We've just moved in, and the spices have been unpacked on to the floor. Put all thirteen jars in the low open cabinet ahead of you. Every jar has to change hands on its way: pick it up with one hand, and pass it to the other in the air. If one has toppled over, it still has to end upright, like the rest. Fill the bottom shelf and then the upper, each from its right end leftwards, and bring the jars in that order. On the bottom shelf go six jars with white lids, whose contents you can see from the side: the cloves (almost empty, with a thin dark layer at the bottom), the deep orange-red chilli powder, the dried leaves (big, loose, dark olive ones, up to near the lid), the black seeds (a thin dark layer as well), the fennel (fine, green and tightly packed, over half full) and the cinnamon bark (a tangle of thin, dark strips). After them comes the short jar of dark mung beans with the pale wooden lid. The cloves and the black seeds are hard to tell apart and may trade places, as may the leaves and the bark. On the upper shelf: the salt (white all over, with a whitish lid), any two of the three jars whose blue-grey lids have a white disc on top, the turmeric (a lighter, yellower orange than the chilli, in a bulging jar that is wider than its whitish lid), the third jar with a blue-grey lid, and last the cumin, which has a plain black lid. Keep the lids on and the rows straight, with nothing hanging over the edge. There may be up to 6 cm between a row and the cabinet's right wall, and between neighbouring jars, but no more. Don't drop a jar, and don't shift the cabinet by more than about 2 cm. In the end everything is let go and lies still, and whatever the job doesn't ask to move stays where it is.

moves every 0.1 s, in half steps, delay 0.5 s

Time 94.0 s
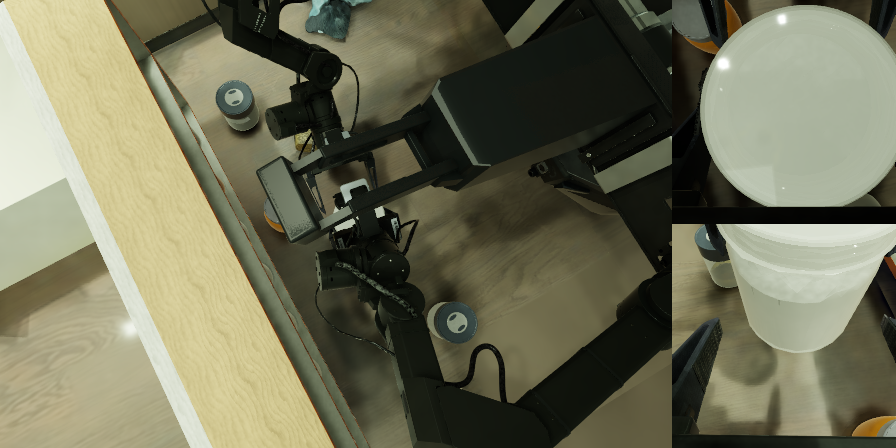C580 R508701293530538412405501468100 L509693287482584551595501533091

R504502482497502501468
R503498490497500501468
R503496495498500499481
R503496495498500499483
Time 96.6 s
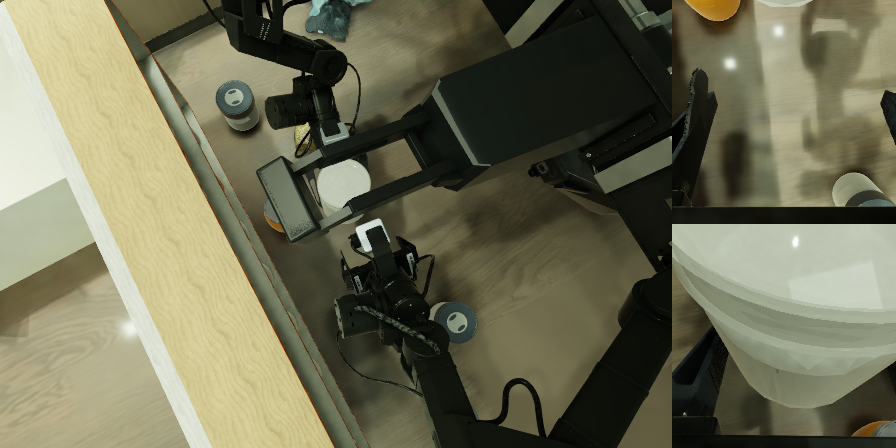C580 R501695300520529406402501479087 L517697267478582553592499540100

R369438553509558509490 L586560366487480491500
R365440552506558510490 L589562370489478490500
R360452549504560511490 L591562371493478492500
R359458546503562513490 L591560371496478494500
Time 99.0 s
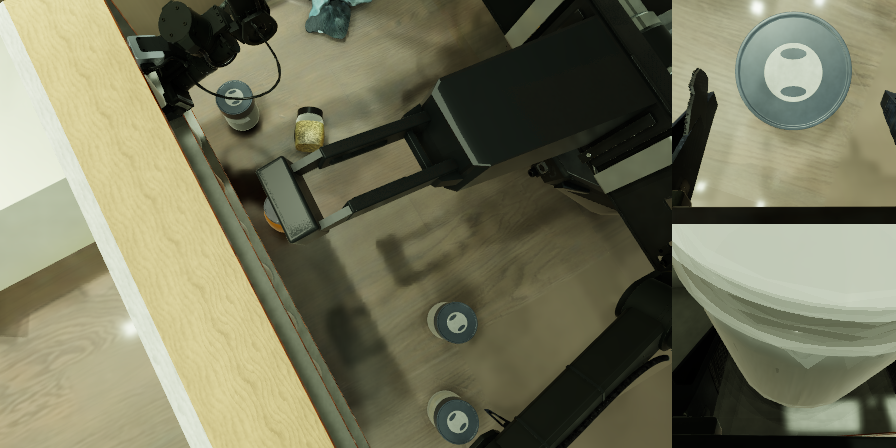C580 R413676333416537461459502591087 L566730185458583537566500575100

R501500503502500501515 L498510499
R502500501502500501515 L497520501
R502500501500500500511 L496530500
R504500497 L494536504
R513496502 L493538505
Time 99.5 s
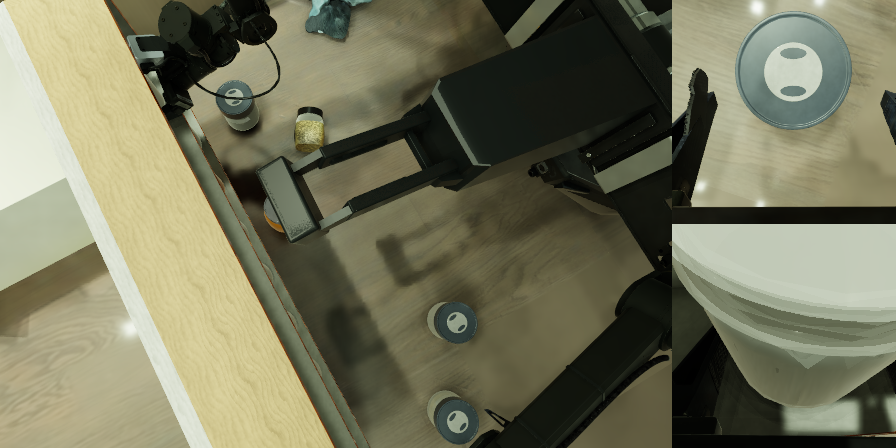C580 R413676333415537462460501591087 L566730185458583537566500575100

R521494508501500498500 L493538505
R539490517503500495500 L492538507
R550488520503498495500 L489538508
R581490518504490493500 L485536513
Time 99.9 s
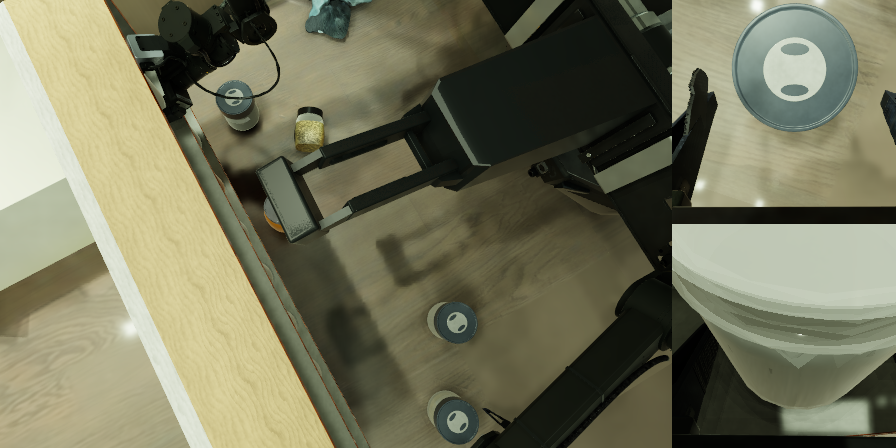C580 R412676334415537463460500592100 L565735185459584536566500575100

R605498514508482488500 L482534513
R627510491508466484500 L482526513
R638516470506454483500 L485520513
R639528453502446483500 L492510507501500503466
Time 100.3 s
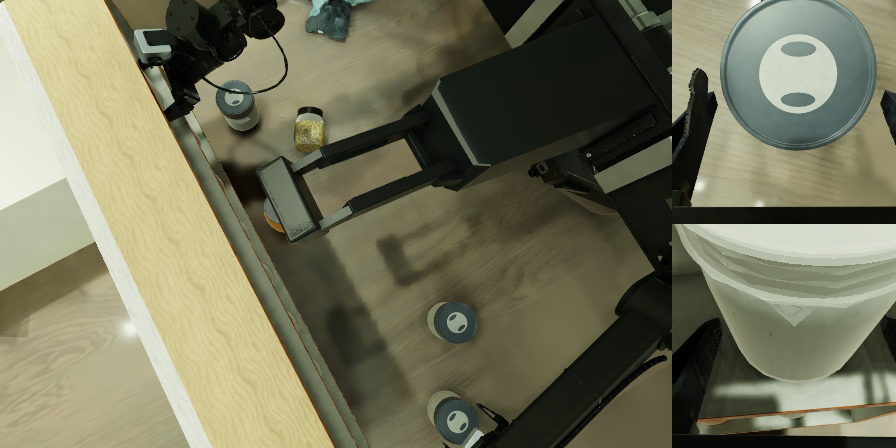C580 R418675337415539464460500592100 L564742186459584536566500575100

R637534440499442484500 L496504504501500503466
R628540432497440487500 L499502502500500500478
R627542424495438488500 L499500502500500500480
R622546420493438492500 L499500502500500500480
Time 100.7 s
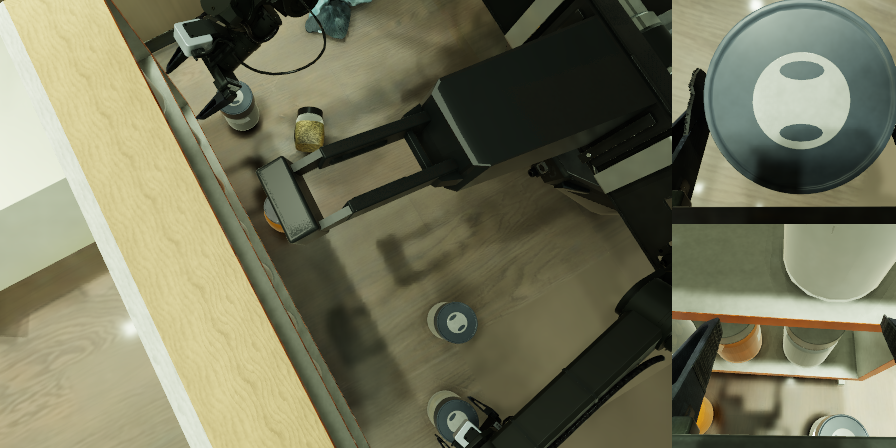C580 R441676335428548449441497581100 L562747188459584536566500575100

R621546417492440494500 L497498501499500502480
R615548416490442497500 L494490508500502500490
R611544412487442500500 L490482515
R594540424488452501500 L472464539500508500490
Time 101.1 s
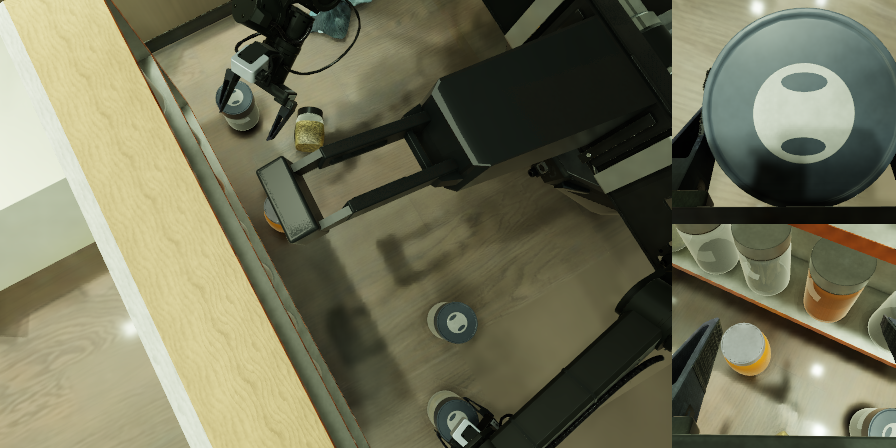C580 R466682322459551425413501549100 L561747188458583536566500575087

R579532434488460501500 L456450558500514500490
R552520454490472502500 L438438585501518498490
R531512469493484501500 L429434599500520500490
R515504483496494500500 L422430613504522502490
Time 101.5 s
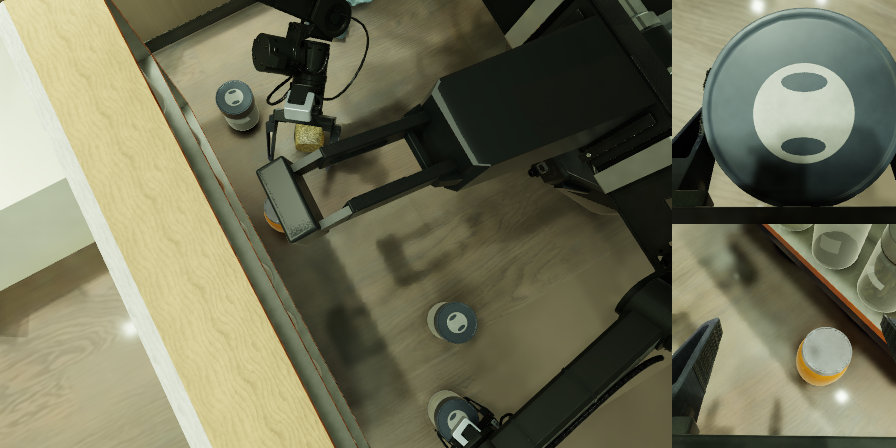C580 R489692306494547412400502507100 L561747189459584536566500575087

R506498492 L424430614504522500490
R504496497 L425430615504522500490
R502496496 L424430614504524502490
R502496496 L424430617504526504490
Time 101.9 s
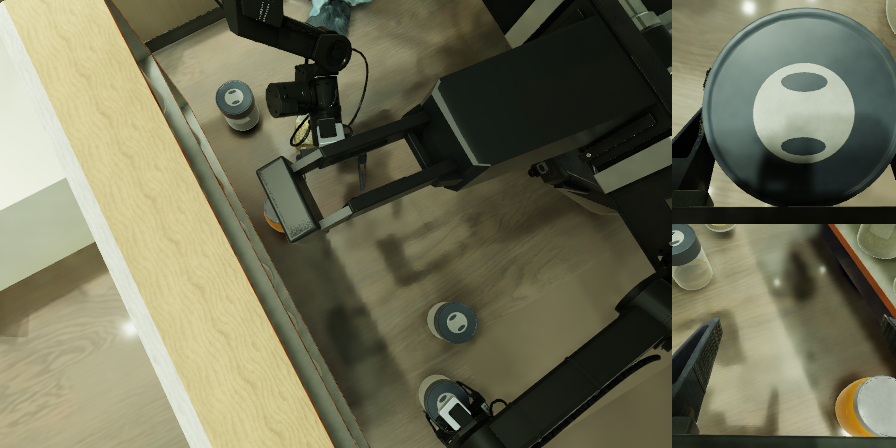C580 R501697297512542410401500487100 L551737204465585539574500567087

R502496496 L423430616506524505490
L419430614508524506490
L419428614508524506490
L419428614507524508490
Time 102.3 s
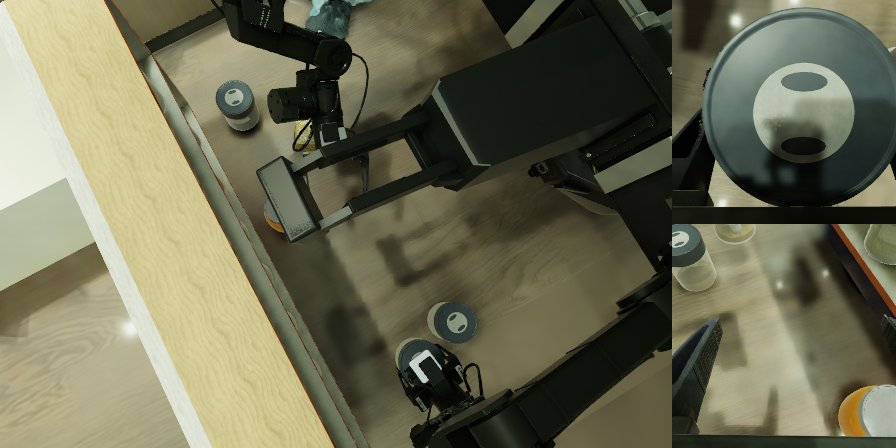C580 R501698296513541410401501486100 L538725226474585545584497555087

L420426617509524509490
L422428617507524508490
L428432618506522505490
L437438605506518505490
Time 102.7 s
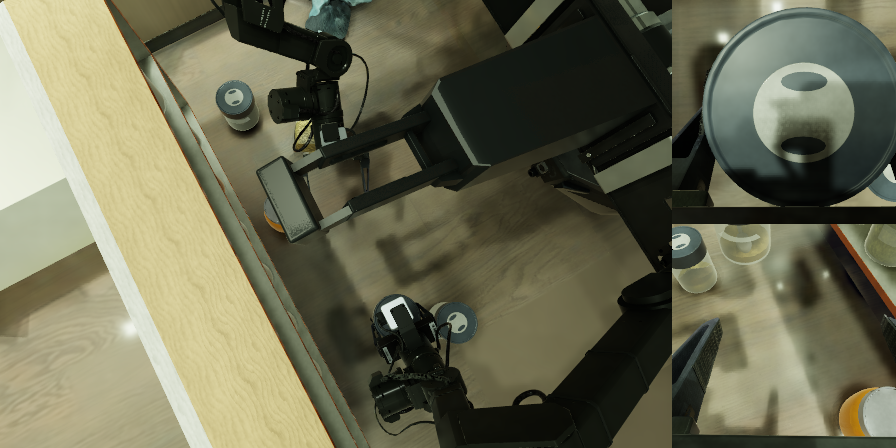C580 R502697296513541410401501486100 L525714248482585550592496540087

L445446589504516504490
L462462559503510504490
L472474538503504504490
L488486516
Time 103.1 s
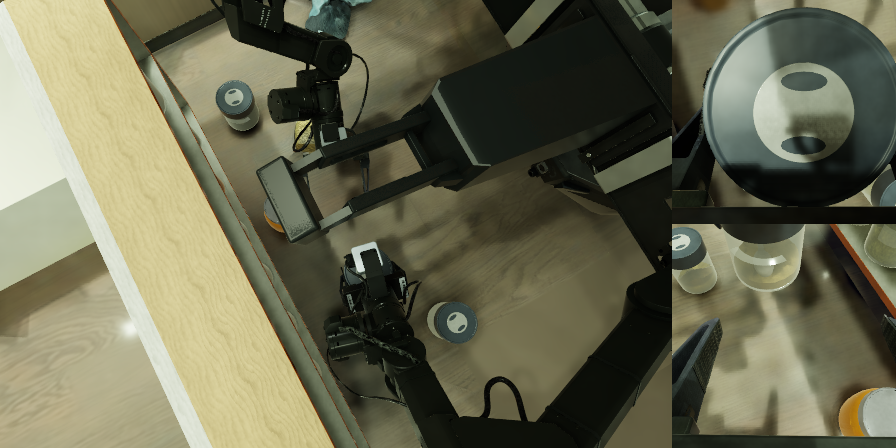C580 R502697296513541410401501486100 L511701270488585552597499524087

L493492505
L497496501
L497496501
L497496501
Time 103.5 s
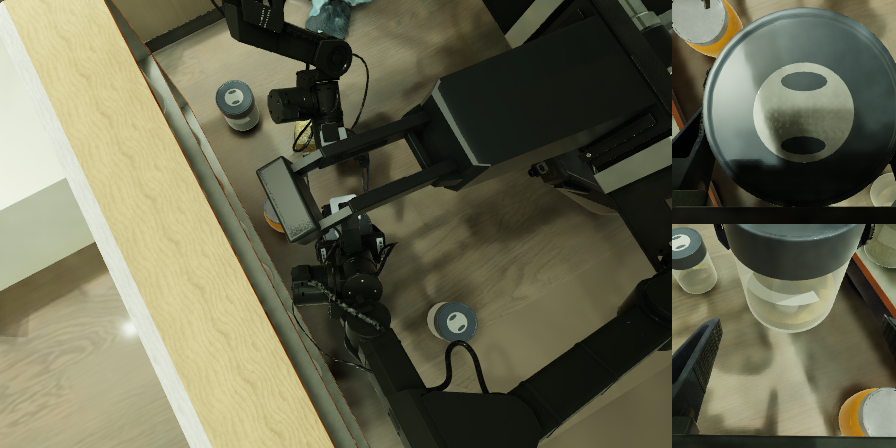C580 R502697296513541410401501486100 L504694283491583554599500516087

L497496501
L497496501
hold
hold
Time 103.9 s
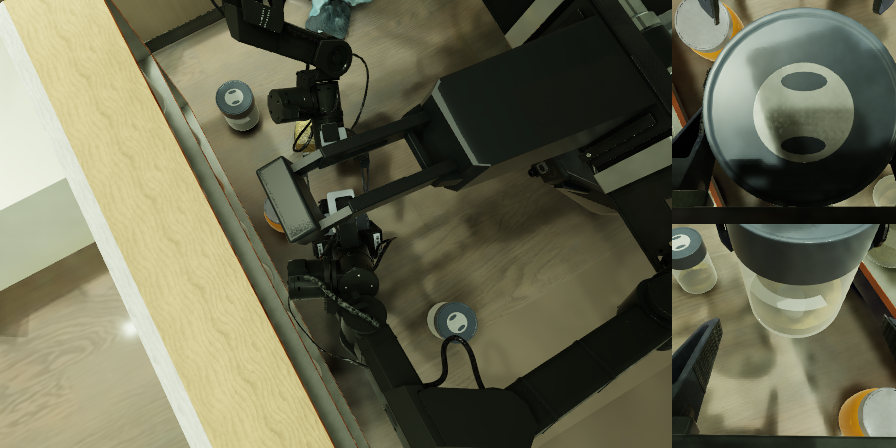C580 R502697296513541410401501486100 L503693283491584554599501516087

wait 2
R502504492
R503508481
R505514471
R506518465
R505518462
R505518462499498502500
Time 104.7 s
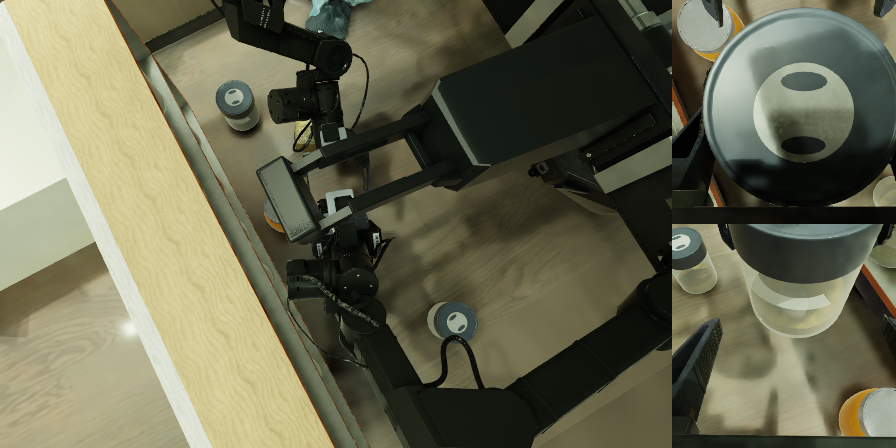C580 R502697295513540409401501486100 L503693283491583554599501516087

R506516461
R506518461
R504514469
R503512477498500499500
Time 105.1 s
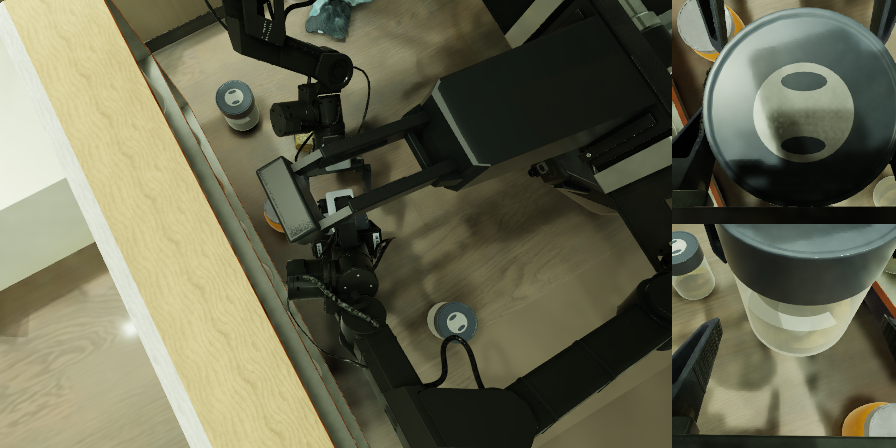C580 R503700289513540410401501486100 L502693283491583554599501516087

R500506487498500499465
R501504494500500500465
R501500498500500500479
R501500498500500500480
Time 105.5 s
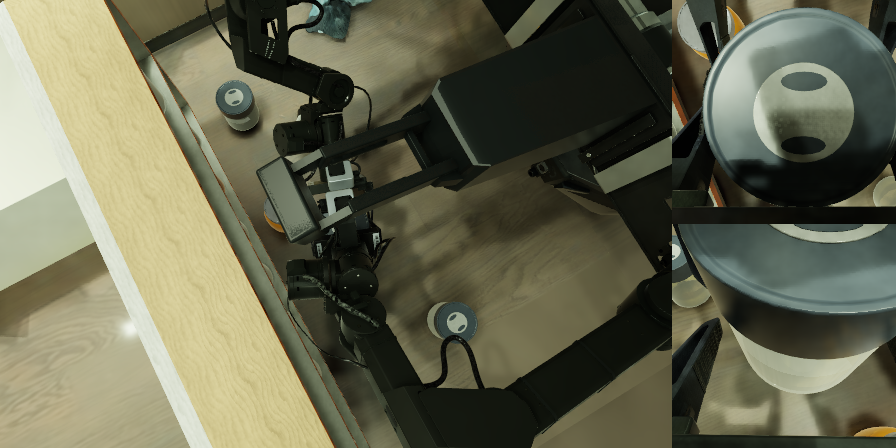C580 R504703282514540409401501485100 L502693283491583554599501516087

R500500500500500500480
hold
L500500500500500500515
L500500500500500500515
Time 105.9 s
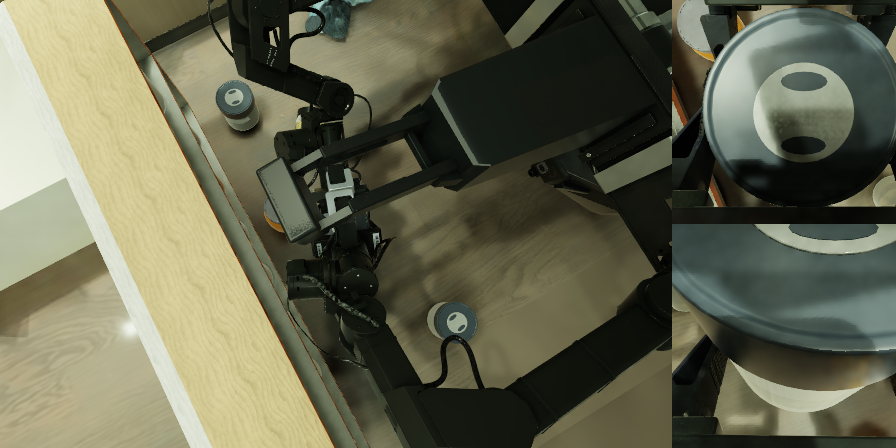C580 R504704280514539409401500485086 L503693283491584554599501516087

L501500498500500500512
L502500496
R495490511496500500490 L503502486
R493482523493500501490 L504504473
R484474550490502502490 L511508450
R478472572490504502490 L517512435498498499500
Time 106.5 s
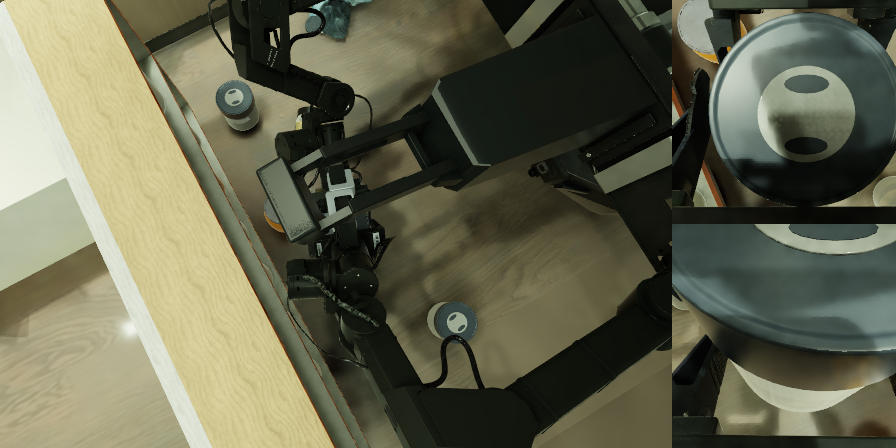C580 R505705281515540410401501485086 L503693284491583555599501516100

R455454582494512504490 L535522408497494496500
R433436585497522505490 L551532392497496496500
R407418570499534506490 L576548388496498496500
R396414558502540505490 L592558396
